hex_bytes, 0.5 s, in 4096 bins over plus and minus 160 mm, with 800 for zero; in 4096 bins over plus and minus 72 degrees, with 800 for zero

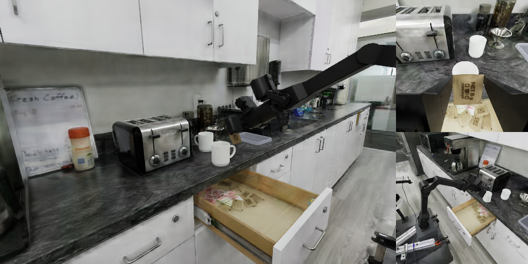R 132 161 707, -52 49 70, 80 0 59, 46. Camera 325, -1 23 97, 100 3 0

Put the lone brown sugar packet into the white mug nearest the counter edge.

9797F7B9A8098097F9884
